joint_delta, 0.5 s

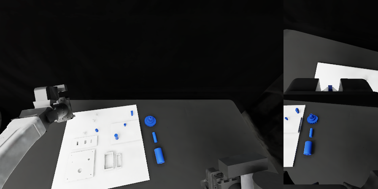R joints 12 57 53 -43 2 2, 254 -201 165, 68 11 -72, 15 -99 -1, 49. L joints 9 123 102 -25 -5 -5, 542 349 83, 66 20 -72, 28 -96 0, 6. Camera 217 17 621, 65 -3 -76, -2 -100 2

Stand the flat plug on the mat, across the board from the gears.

R500500500500500500499 L532514530487533536494
